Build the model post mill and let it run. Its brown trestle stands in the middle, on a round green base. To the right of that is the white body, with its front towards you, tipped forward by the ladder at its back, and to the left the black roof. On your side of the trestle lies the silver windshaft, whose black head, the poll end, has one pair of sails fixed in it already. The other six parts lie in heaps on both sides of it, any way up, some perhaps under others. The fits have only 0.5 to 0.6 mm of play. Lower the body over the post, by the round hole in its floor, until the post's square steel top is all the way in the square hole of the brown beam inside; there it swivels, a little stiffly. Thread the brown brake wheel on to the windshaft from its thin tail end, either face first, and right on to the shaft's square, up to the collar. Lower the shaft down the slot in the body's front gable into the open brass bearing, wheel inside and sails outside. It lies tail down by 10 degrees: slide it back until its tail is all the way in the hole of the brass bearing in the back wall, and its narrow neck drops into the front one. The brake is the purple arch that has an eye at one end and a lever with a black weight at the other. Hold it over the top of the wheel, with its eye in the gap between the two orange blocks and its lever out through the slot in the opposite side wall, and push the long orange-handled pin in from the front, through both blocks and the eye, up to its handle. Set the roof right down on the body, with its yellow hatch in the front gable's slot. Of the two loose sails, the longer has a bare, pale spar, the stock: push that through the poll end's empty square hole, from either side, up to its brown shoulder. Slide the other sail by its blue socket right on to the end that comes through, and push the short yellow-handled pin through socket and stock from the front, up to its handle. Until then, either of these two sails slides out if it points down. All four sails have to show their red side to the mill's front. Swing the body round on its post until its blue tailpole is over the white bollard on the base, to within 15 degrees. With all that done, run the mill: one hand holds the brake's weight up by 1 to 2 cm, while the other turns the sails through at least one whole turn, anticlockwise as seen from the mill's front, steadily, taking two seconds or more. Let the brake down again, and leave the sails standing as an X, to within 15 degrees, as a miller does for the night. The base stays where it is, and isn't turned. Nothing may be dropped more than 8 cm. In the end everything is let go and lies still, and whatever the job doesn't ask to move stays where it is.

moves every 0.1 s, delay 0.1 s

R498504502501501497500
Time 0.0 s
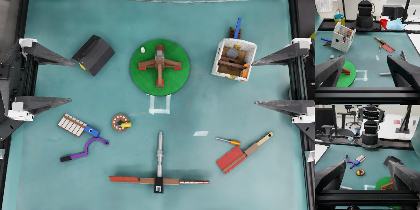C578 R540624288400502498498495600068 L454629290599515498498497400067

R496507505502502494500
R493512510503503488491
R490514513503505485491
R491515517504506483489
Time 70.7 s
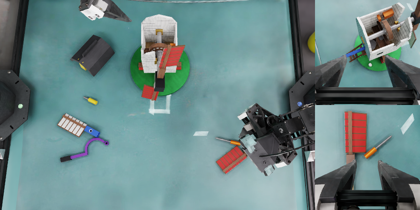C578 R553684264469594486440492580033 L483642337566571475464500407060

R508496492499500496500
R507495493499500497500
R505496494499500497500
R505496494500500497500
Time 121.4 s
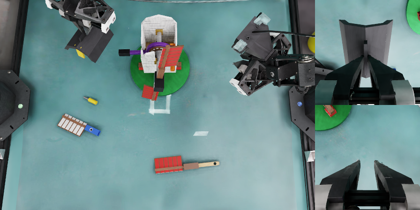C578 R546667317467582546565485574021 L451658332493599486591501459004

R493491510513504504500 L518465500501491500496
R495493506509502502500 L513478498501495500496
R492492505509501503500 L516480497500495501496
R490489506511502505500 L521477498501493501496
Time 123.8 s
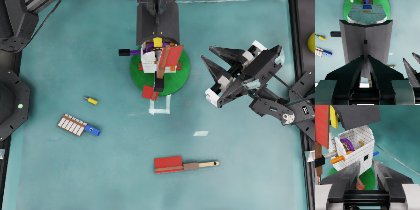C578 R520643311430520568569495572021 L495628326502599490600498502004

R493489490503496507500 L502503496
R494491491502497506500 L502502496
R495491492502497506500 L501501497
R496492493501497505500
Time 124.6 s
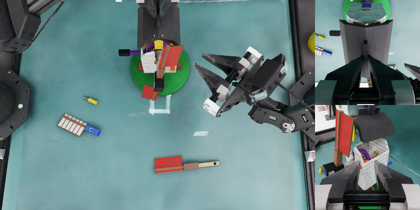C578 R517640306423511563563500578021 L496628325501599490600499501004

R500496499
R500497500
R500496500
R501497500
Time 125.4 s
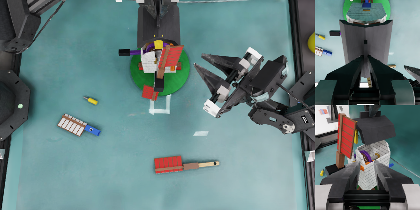C578 R517639306423509563563501578021 L496628325501599490600499501004

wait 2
L500501500
hold
L500504499
L499506499501501501496
L498504499
L498502497
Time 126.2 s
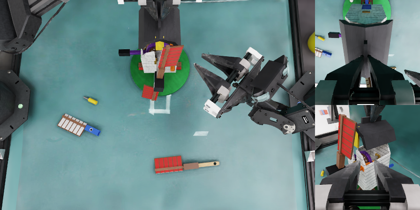C578 R517638306423509563563501578021 L496632325500600490600501502004

L498500498
L498500498
L498499498
L497499498
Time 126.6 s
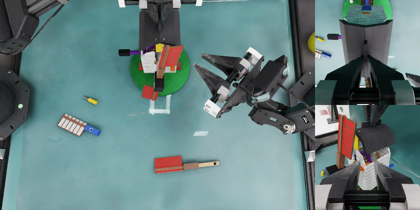C578 R517638306423509563563501578021 L497634325500600490600501502004

L497496498
L498496498
L498495498
L498495498
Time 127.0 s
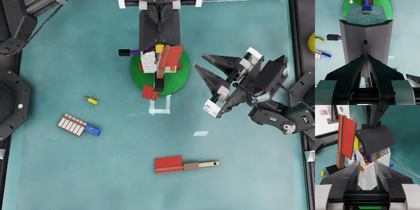C578 R517638306423509563563501578021 L496634325500600490600500502004

L498495498
L498495498
L498496498
L499497498
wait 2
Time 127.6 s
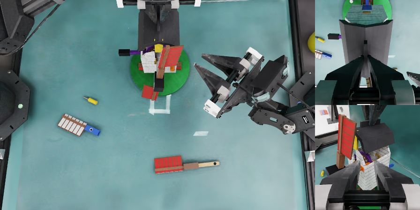C578 R517638306423509563563501578021 L496633324500600491600500501004

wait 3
L500502500
L500503500
L500505500
L500506500
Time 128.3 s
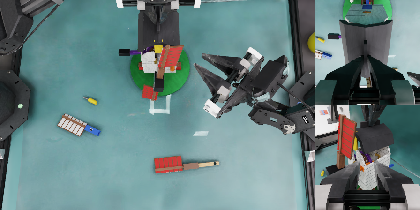C578 R517638306423509563563501578021 L496633324500600491600500501004

L500508500500499499496
L500508500
L501508501
L501508501
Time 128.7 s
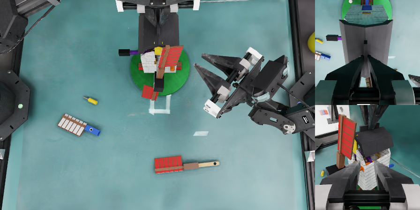C578 R517638306423509563563501578021 L496636324501600491600499501004

L500507501
L500506501
L500506501
L500505501
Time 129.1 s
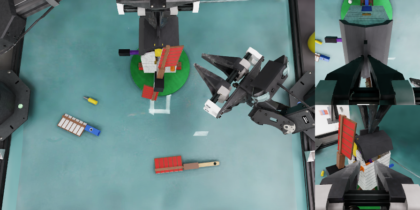C578 R517638306423509563563501578021 L496638324501600491600499501004

L500504500
L500502499
L500501499
L501501498
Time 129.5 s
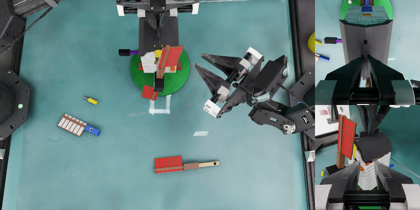C578 R517638306423509563563501578021 L496639324501600491600499501004

L501501498
L500501498
hold
L501502499
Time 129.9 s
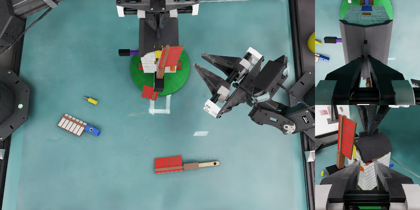C578 R517638306423509563563501578021 L496639323501600491600499501004

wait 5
L500501499
hold
L500501498
L501500497
L501500498501500500496
L501501497
L501500497501501500496
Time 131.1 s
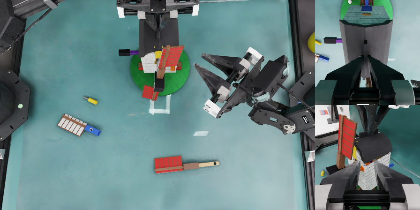C578 R517638306423509563563501578021 L496639323501600492600499502004

L500500496
L501500497501501500496
L501500496
L500499497502501500496
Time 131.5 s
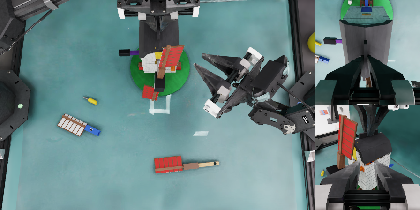C578 R517638306423509563563501578021 L496639323501600493600499502004

L500500496
L500499497
L500500497501500500496
L500499496
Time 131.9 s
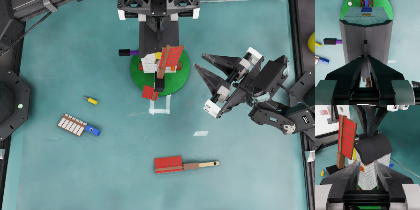C578 R517638306423509563563501578021 L496640323501600495600499501004

L500499496502501500496
L500499496
L501500497502501500496
L501500497
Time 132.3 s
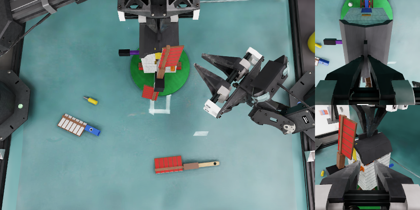C578 R517638306423509563563501578021 L496640323501600497600500501004

L500500498502500500496
L500500497
L500500498
L500500499501500500496
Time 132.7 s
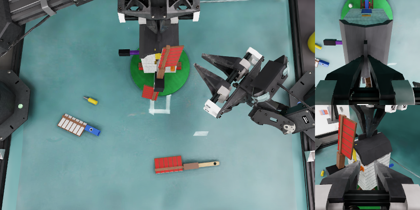C578 R517638306423509563563501578021 L496640322501600498600499501004

L500500501
L500502501
L500503503501500500496
L500506503
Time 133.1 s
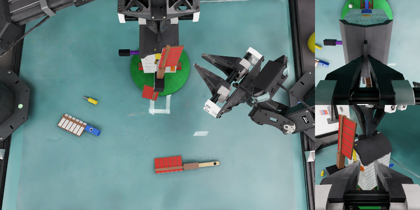C578 R517638306423509563563501578021 L496640322501600499600499501004

L500507502
L500508502
L500507502
L499506502
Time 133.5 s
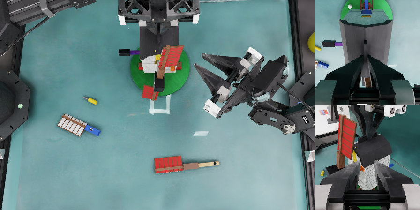C578 R517638306423509563563501578021 L496642322501600500600499501004

L500504502
L500504502
L500504502
L500504502
L500504502
L500503502
L500503502
L500503502
L500503502
L500503502
L500503502
L500502501
L500502502
L500502502
L500501500
L500500498
L501500499500500500514
L501500499500500500512
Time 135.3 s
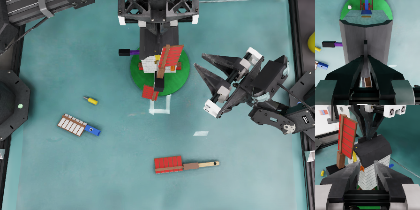C578 R517638306423509563563501578021 L496642322501600499600499501007

L500499499500500499509
L500498502
L499497503
L499497502
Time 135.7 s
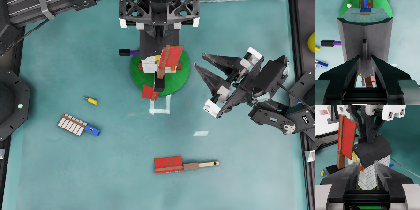C578 R517638306423509563563501578021 L496643321501600499600499500016

L499497502
L499497502
L499490501
L499484500
L492472494501497500500
L486464488502494499500
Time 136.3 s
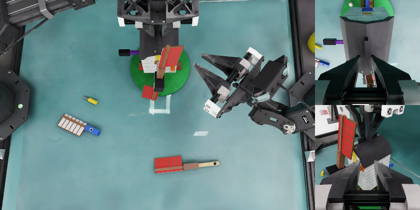C578 R517638306423509563563501578021 L495641321500600499600500501016

L478464481503491498510
L473466476503491498509
L472474475503491499506
L470487475503489502507
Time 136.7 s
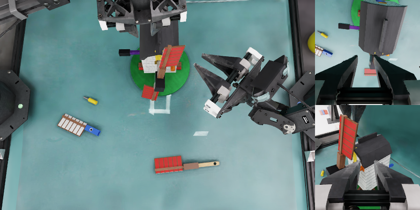C578 R517638306423509563563501578021 L486629314500600502599499514025

L468495474502488503507
L470499475502489504500
L474509476502489506507
L476518477502489508507
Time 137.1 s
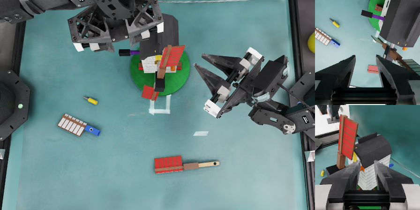C578 R517638306423509563563501578021 L477628307496600503596503527033

L479521479501490508500
L480524480502490508507
L481527480502489508507
L482529479503490508500
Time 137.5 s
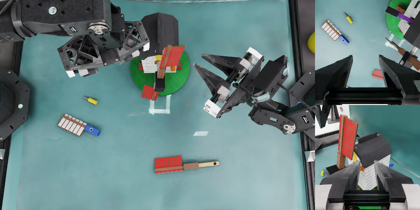C578 R517638306423509563563501578021 L468637299485599504590512543044

L482530479503489507507
L482531479504489506506
L482532479505489505500
L483533480505489503506
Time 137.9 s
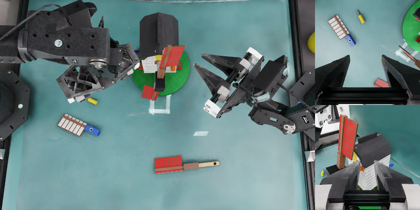C578 R517638306423509563563501578021 L462648291477597506581516556050

L482534480505489503506
L482534481506488502500
L488522488504493502500
L488523488504493501500
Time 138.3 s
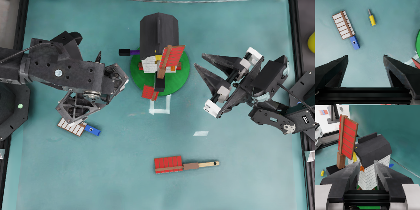C578 R517638306423509563563501578021 L456659285474596508573514568055

L486528487505490500500
L482533483505489499500
L488522487503494500500
L487522488503494500500
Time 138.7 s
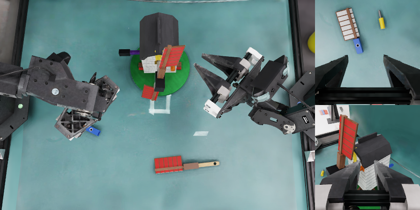C578 R517638306423509563563501578021 L451667281475596510564509576055

L485525489504491499500
L484527487504491499500
L486523488503493499500
L490515493502496500500
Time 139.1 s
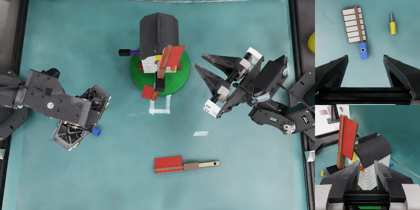C578 R517638306423509563563501578021 L447675277476597511555504583055

L491512494502497500500
L491511495502496500500
L491512495502496500500
L493510496501497501500
